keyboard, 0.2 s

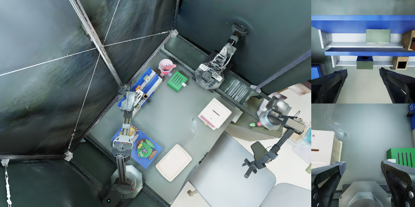R 285 1284 418, -35 82 -45, -78 1 63, 61. L -140 1389 307, 0 100 -3, 62 2 79, 61. Camera 1511, -1 97 22, 100 1 0

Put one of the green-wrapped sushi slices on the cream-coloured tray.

L> f1
